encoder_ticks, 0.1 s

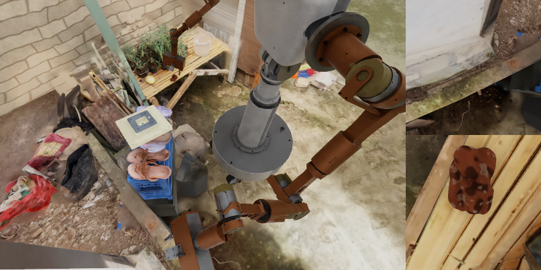R joints 93 -66 -93 -48 43 44 -61, 328 -675 74, 10 -8 -99, 75 -65 13, 84. L joints 52 83 -100 -100 -12 97 -6, 674 527 560, 57 -5 -82, -8 -100 1, 83. Base. Camera 601 584 1300, -19 -47 -86, -93 37 0
3107,1300,995,1501,2537,2549,1357,84,2641,2987,905,907,1907,3156,1985,83,0,0,2048

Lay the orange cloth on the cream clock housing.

3116,1298,995,1530,2540,2542,1350,84,2641,2987,905,907,1907,3156,1985,84,0,0,2048
